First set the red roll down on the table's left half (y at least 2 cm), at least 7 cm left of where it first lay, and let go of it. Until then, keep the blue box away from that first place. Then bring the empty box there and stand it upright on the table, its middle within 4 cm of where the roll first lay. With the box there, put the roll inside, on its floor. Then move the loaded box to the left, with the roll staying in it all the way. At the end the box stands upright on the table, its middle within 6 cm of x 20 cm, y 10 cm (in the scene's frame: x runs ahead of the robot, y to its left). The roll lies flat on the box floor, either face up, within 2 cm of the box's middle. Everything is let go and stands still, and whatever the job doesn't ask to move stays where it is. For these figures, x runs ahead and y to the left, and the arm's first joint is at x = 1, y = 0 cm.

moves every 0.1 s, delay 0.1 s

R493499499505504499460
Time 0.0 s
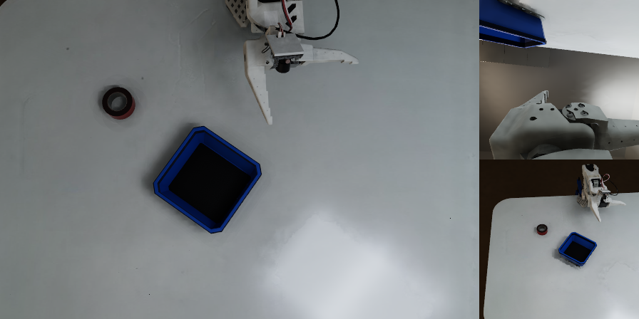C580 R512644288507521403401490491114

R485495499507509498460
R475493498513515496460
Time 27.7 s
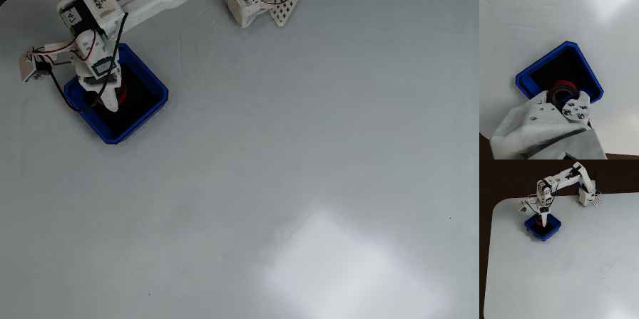C580 R455660305494600497484502599043

R500529502503501495490
R501524501504500495490
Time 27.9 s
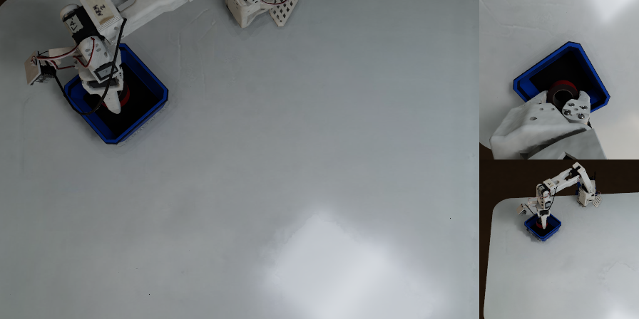C580 R455665306496600499485501599043

R501517500503500496490
R499508500501500499514
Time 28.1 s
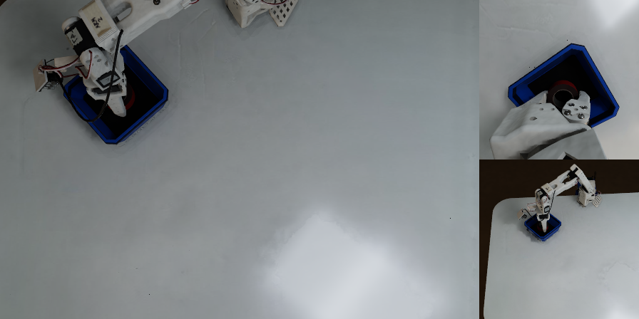C580 R456670306501600502485499599043

R499502499500500500508
R498499498499500501506
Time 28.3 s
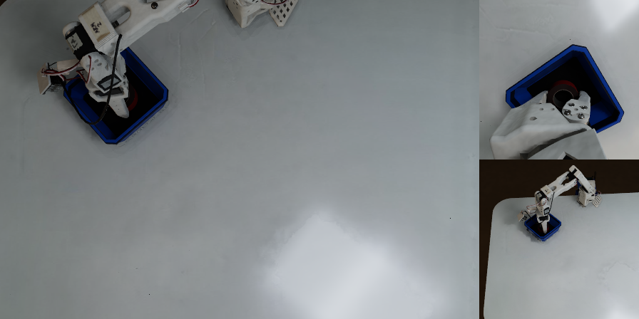C580 R456671307503600503485498599044

R499500499
hold
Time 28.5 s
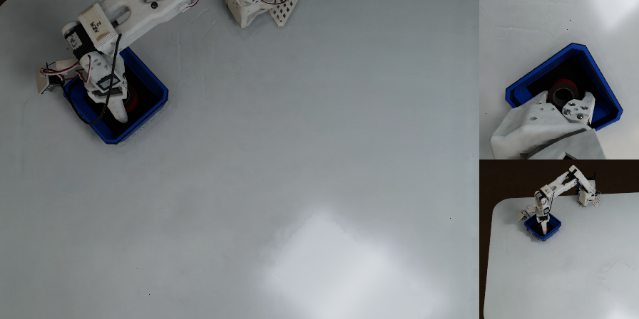C580 R455671306502600502485498599051

hold
hold
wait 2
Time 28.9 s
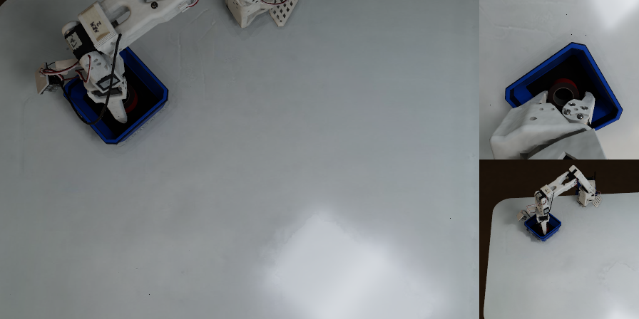C580 R455671306501600502485498599051

hold
R500490500
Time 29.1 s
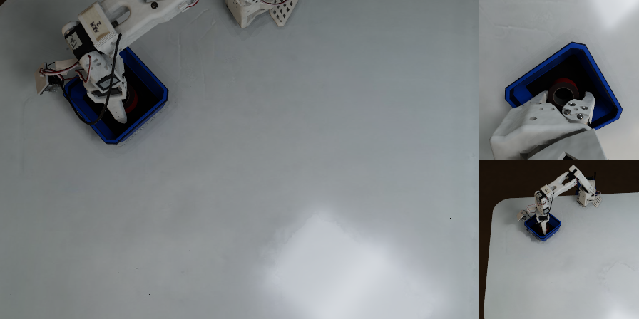C580 R455671306501600502485499599051

R500480501
R504472496498491503500
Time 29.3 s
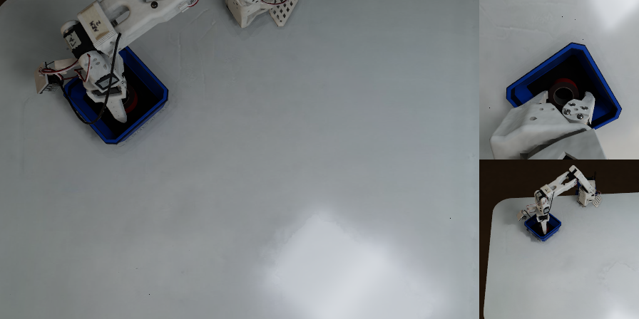C580 R455669306502600502485498599051

R508468490496483507500
R514477481496474506477
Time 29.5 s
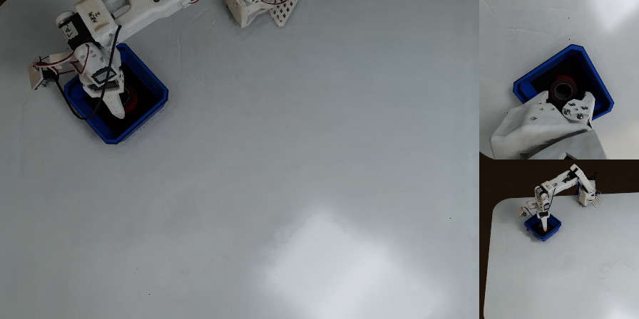C580 R456666306501600502483499599051

R520488475498467504477
R520496477500470502485
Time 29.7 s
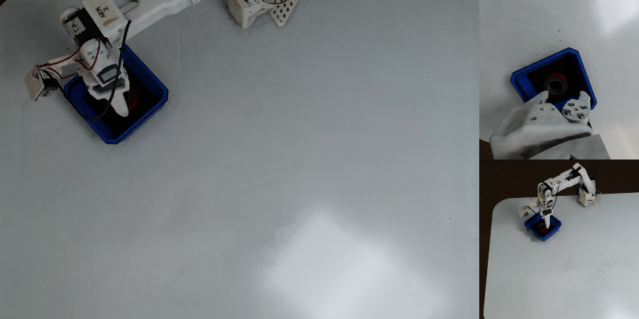C580 R458660302496600498462500592038

R517498480500475501500
R513501485501483500500
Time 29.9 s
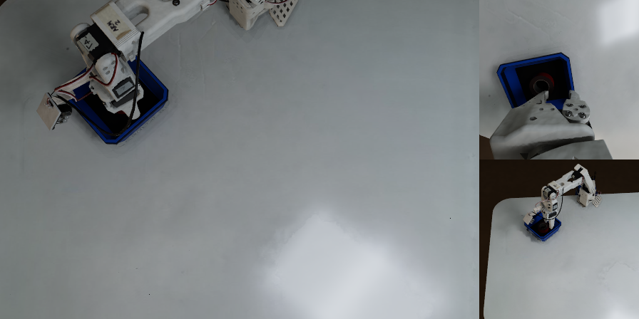C580 R461659298494600496444500583029

R510505489501489500500
R507504495501494500500
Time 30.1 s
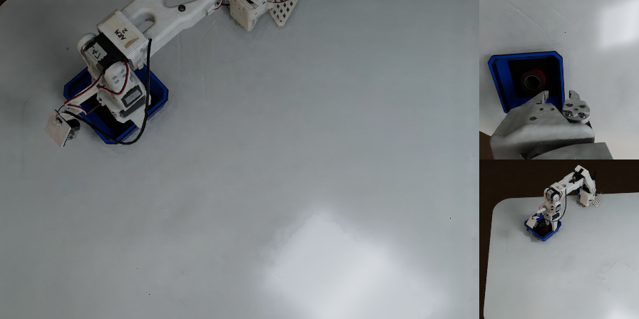C580 R463659295494600495437500578029

R504501497500496500500
R502500499
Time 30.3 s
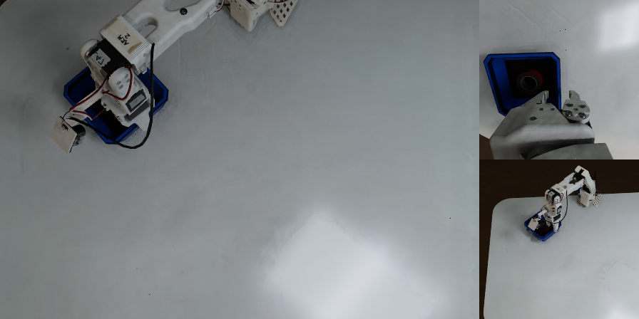C580 R464660294495600496434499576029

R503500499
R503500499
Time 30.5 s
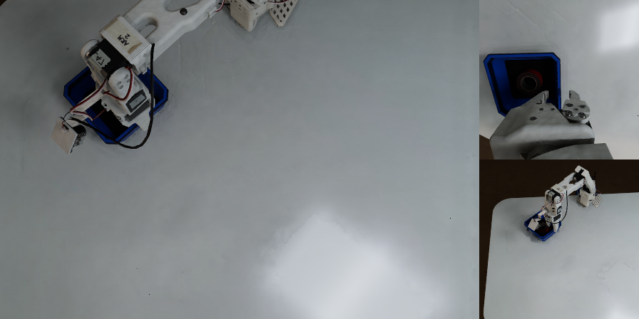C580 R464660295495600496434499575029

R502500498
R502500499
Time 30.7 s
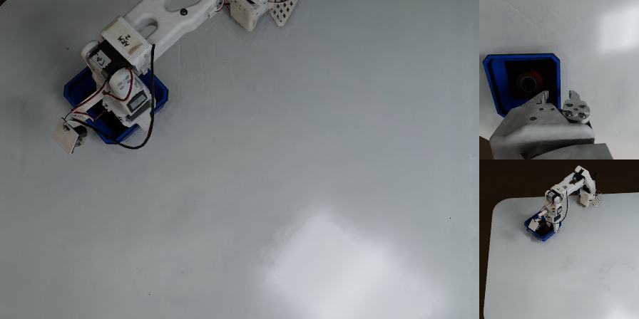C580 R464660295495600497434499575029

hold
hold
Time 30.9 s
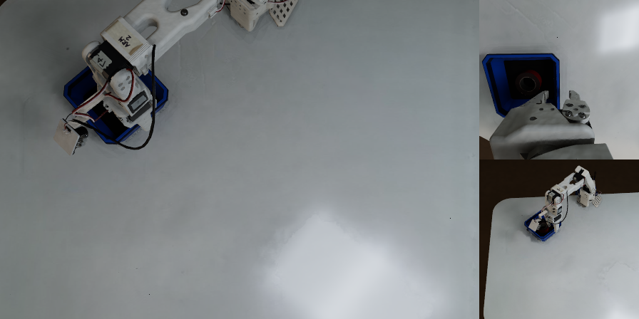C580 R464661294495600497433499574029

hold
hold
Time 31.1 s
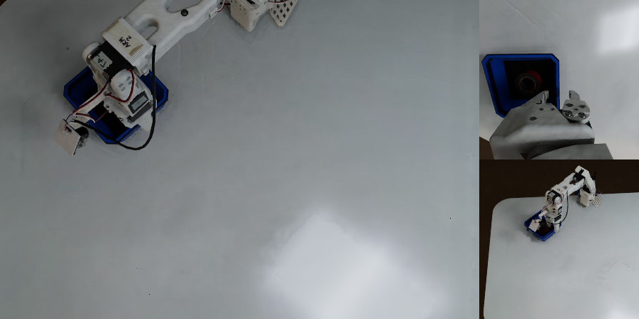C580 R465661294495600497433499574029

R501506499
R502513499
R502515500
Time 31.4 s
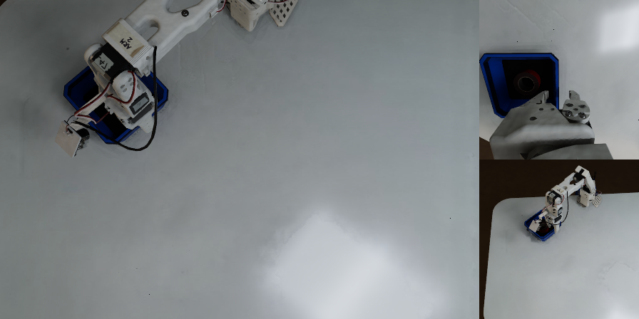C580 R465662294495600496432499574029

R501513500
R502507499500500500482
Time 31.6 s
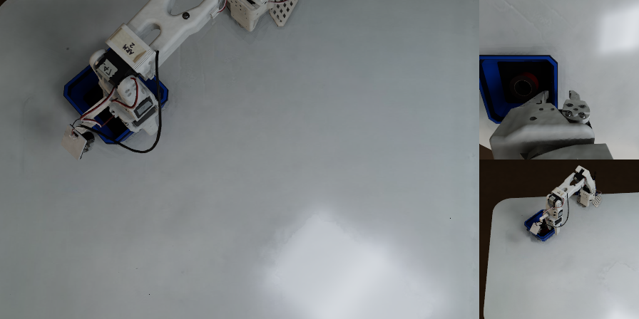C580 R465665294495600496432499573029

R503503499501499499482
R502501499501499499477
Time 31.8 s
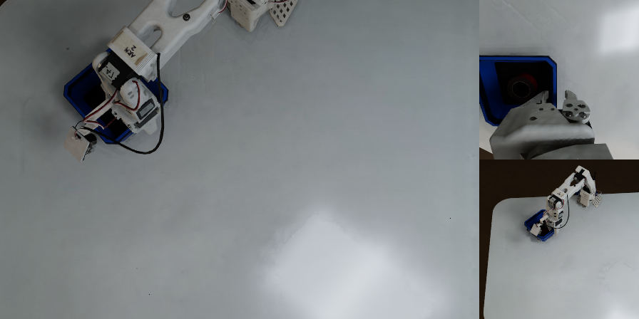C580 R465666294495600496431499573019

R501500499500500500486
R500500500500501500494
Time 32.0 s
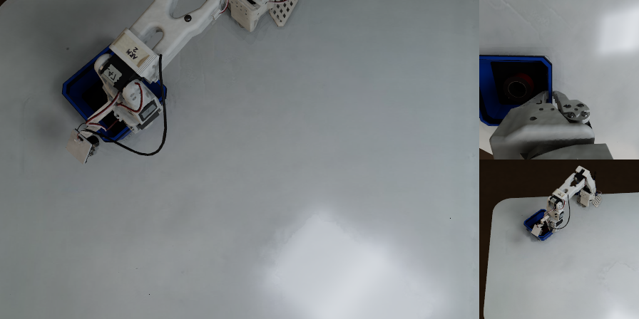C580 R466666293495600496431499572006

R500500501500501500494
R500500501500501500494
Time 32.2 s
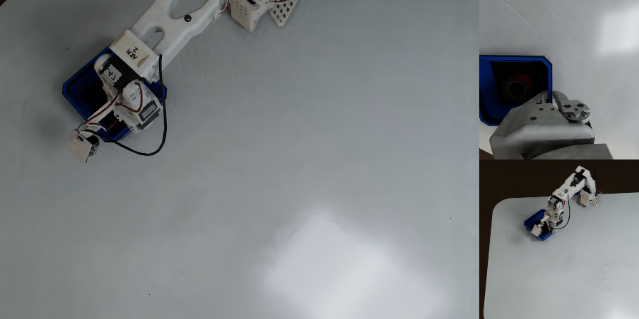C580 R466666293495600496431499572006

R500495500
R500490500
R499484500
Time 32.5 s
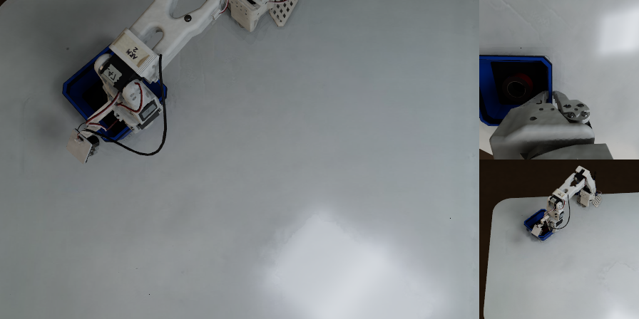C580 R466666293495600496431499572006

R498479499
R498487499
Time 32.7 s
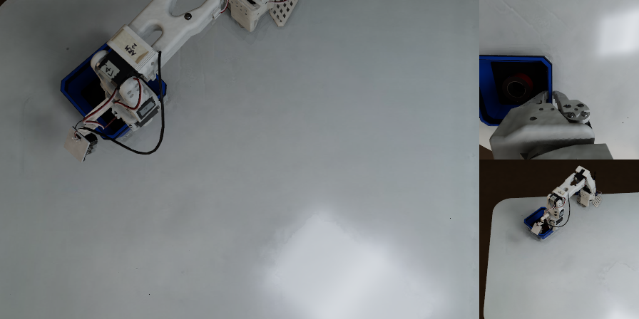C580 R466662293496600497431499572006

R499496499
hold
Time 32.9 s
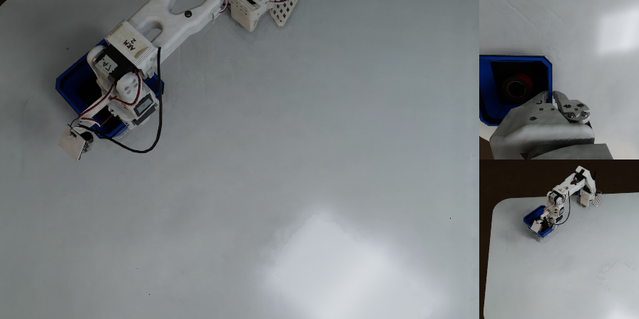C580 R466660293495600496431499572006

hold
hold
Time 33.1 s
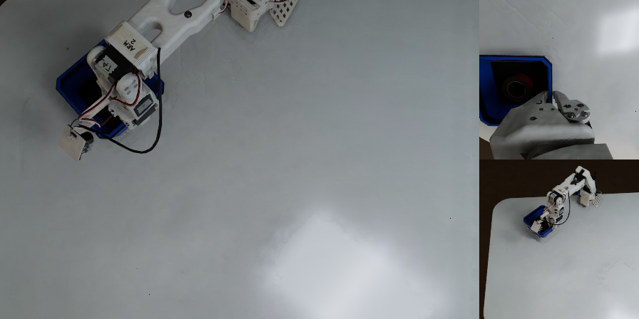C580 R466660293495600496431499572006

hold
hold
hold
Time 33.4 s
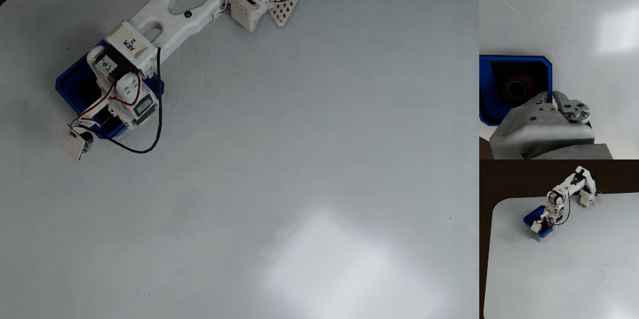C580 R466660293495600496431499572006

hold
R506500501500498500494
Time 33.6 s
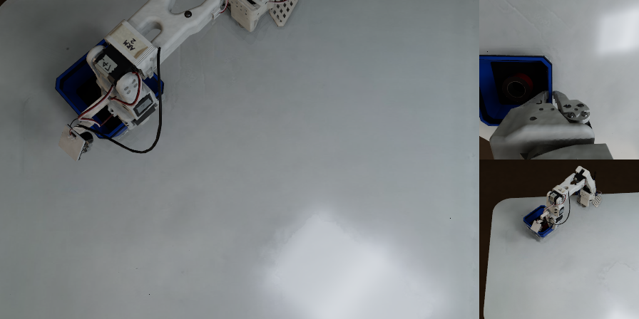C580 R466660293495600496431499572006

R511500502500496500494
R521499503500493500494
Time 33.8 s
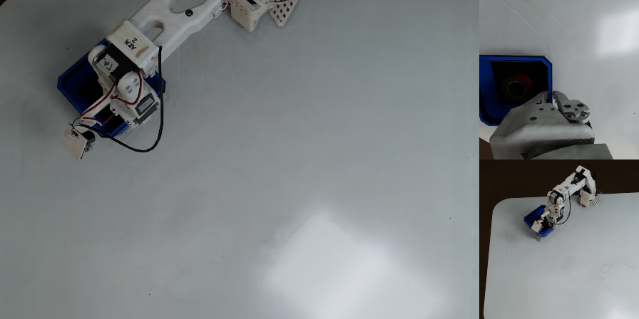C580 R466660294496600497431499572006

R527499503499491501494
R543499506499483501494
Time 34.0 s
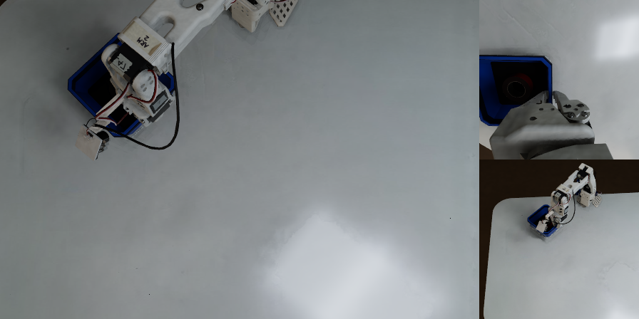C580 R472660294496600497426499568006

R555500509499476501494
R563500510500468500494
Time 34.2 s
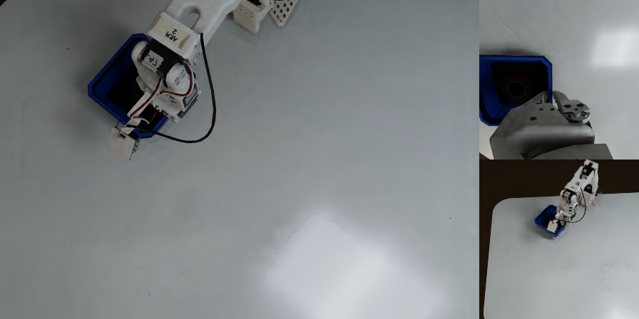C580 R478660295496600497421499561006

R565500511500463500494
R563500510499460500494
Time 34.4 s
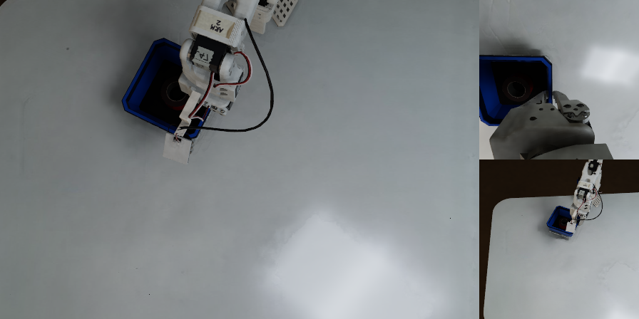C580 R495660297497600497407499536006

R560500511499459500494
R560500511499460500494
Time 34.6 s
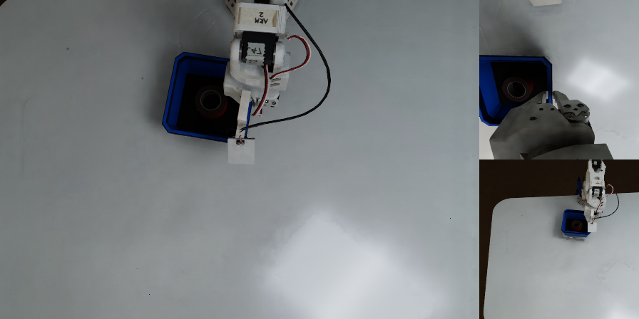C580 R507660299499600495400499508006

R561501511500459500494
R559502511500462500494
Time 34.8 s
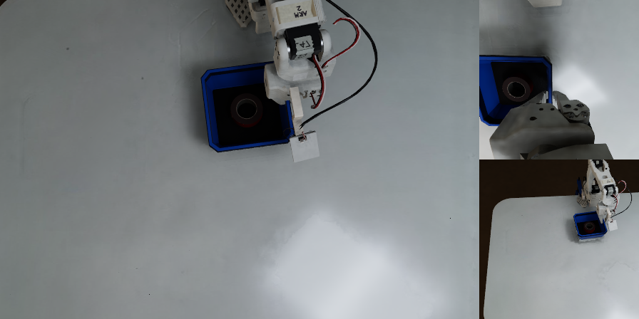C580 R517660300500600495401499485006

R557504510500467500494
R546509509500475500494
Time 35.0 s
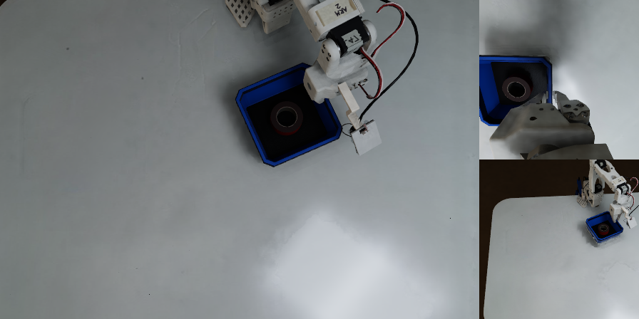C580 R532660302502600495412499453006

R536513507500481500494
R520514504500490500494
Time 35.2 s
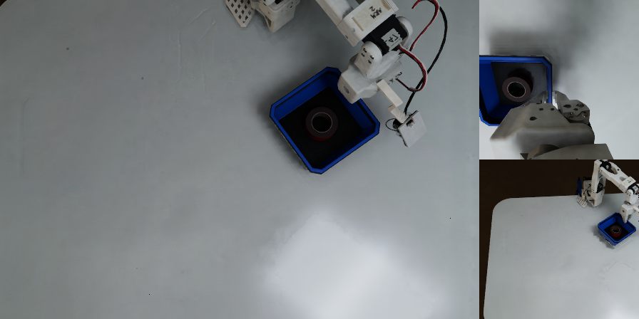C580 R540662304502600496421499439006

R510513502500496500494
R503509502501499501516
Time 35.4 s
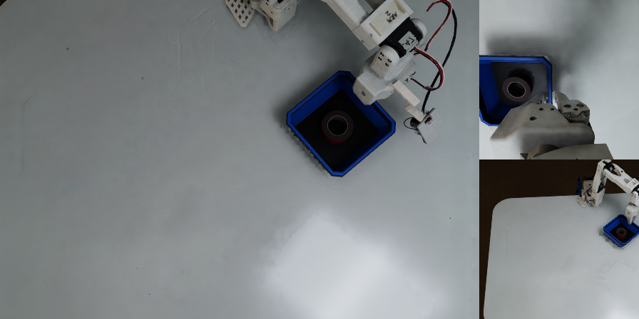C580 R544664304503600495424499435006

R501504502501499501516
R500502501500499500513
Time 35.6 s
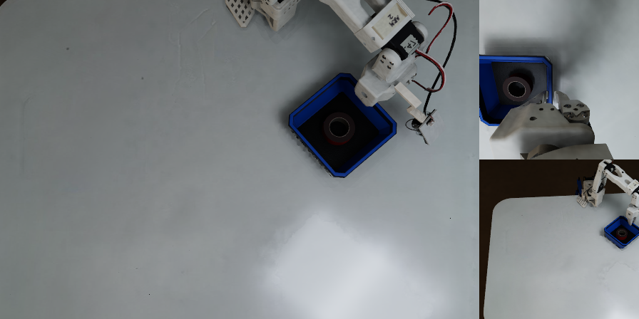C580 R545666304503600495425499434008

R499503501
R500502501
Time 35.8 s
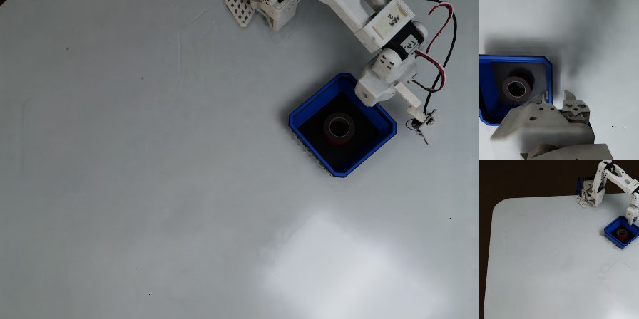C580 R545666304504600495425500434020

R500502501
hold
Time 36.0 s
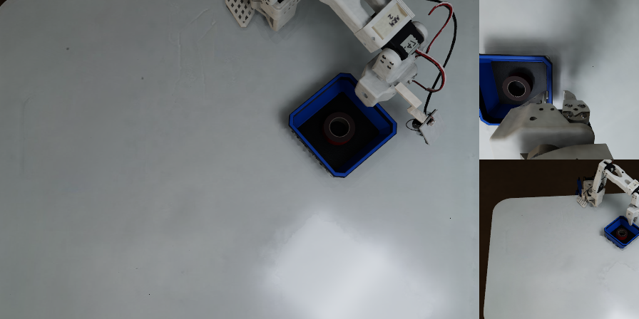C580 R545666304504600495425500434021

hold
hold
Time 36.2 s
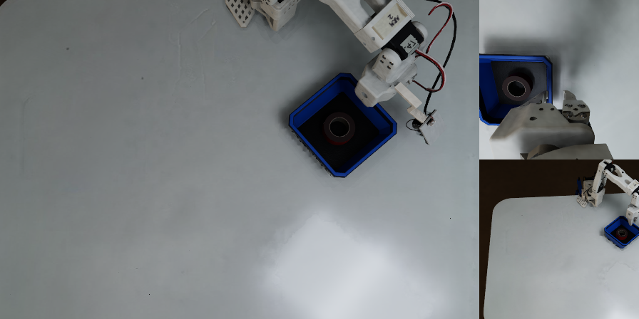C580 R545666304504600495425500434021

hold
hold
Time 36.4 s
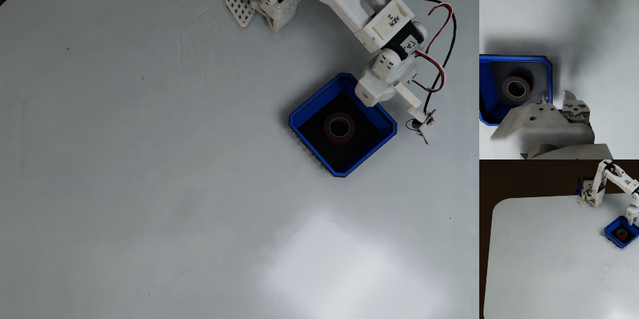C580 R545666304504600495425500434021

hold
R498492498500502500519
R496485497499503499519
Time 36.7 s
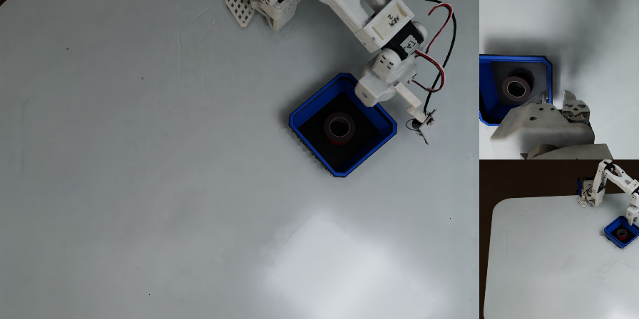C580 R545666304504600495425500434021

R497476495498503498513
R497471495498503498500
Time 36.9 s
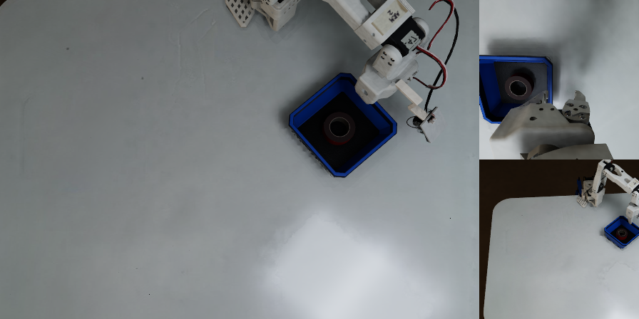C580 R544663304503600495425499434038

R498475495498503498500
R498480495498502498500
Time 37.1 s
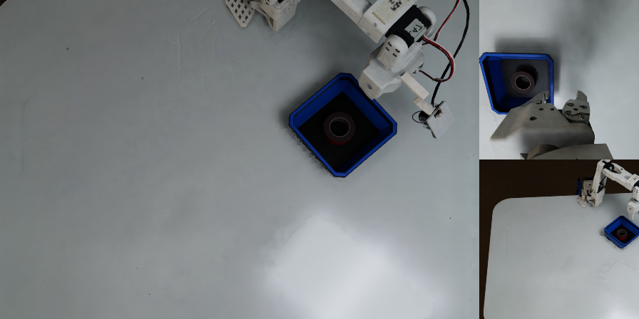C580 R545657304504600494425500434039

R498489496
R498496497
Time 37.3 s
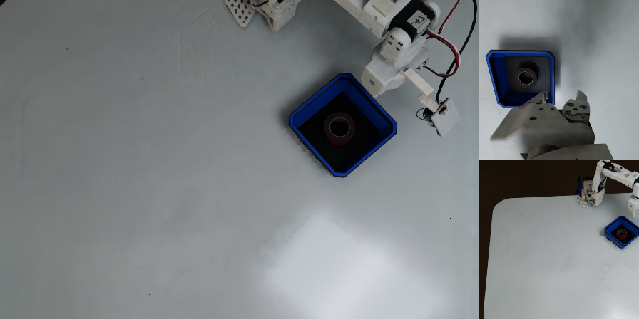C580 R545654303505600493425500434039

R497499498
R497499498
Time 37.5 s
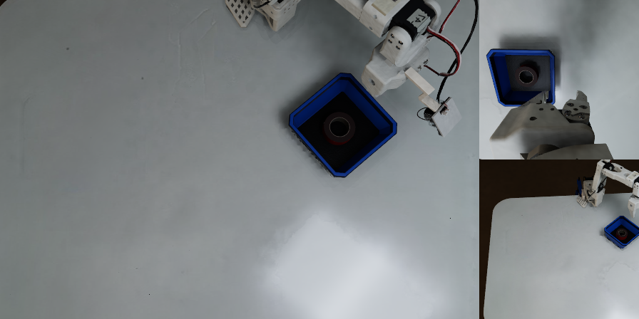C580 R545654303506600493424500435039

R498498498
R498498497
R498499499
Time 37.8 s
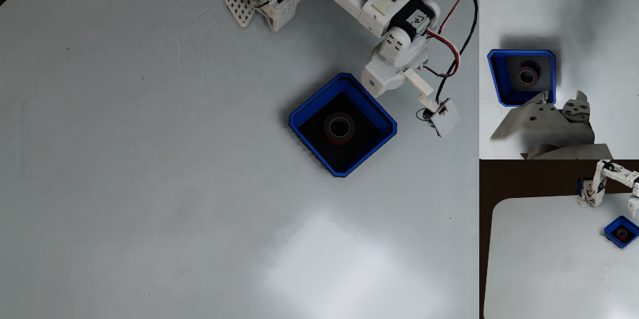C580 R544654303506600493424500435039

hold
hold
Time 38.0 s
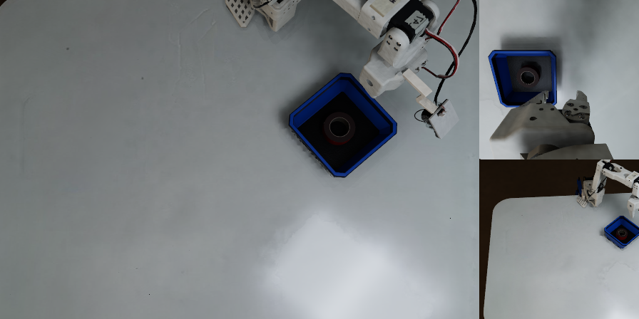C580 R544654303505600493424500436039

hold
hold
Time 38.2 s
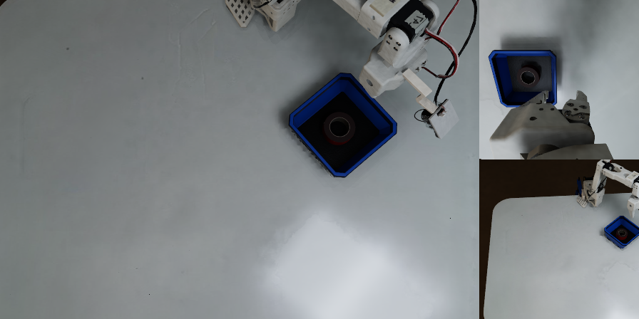C580 R544654303506600493423500436039

hold
hold
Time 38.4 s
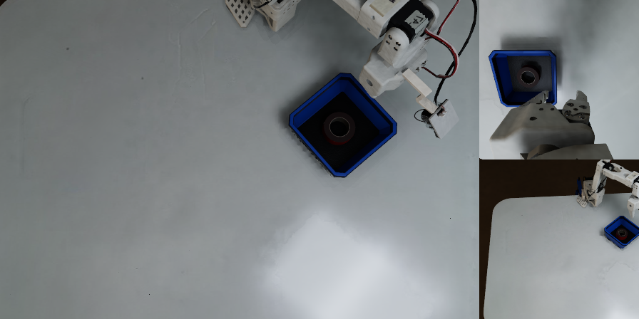C580 R544654303506600493423500436039

hold
hold
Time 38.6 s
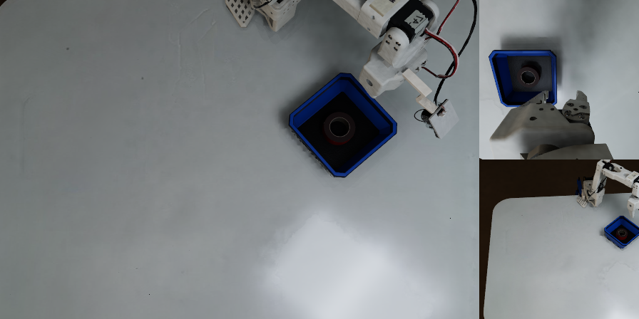C580 R544653303506600493423500436039

hold
hold
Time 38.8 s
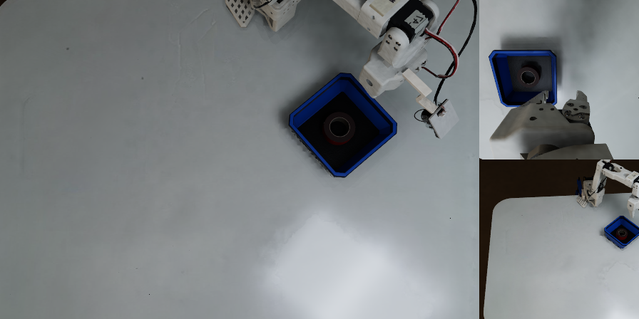C580 R544653303506600493423500436039

hold
hold
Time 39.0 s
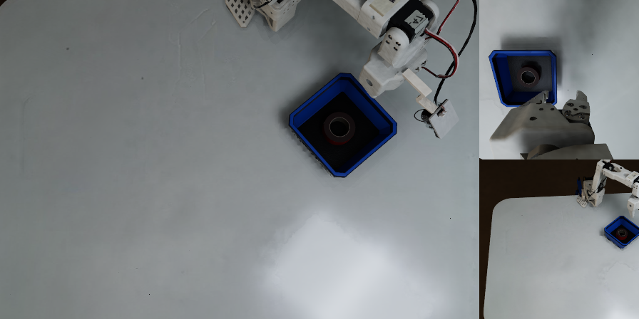C580 R544653303506600493423500436039

hold
hold
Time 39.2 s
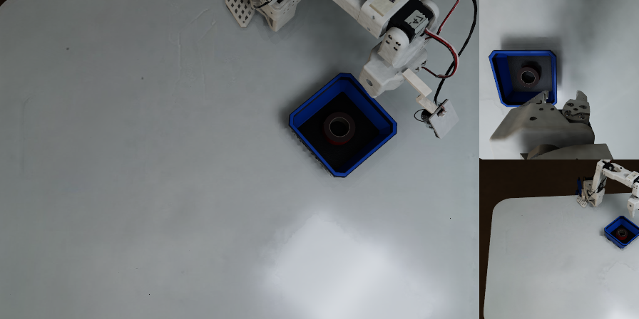C580 R544653303506600493423500436039

done
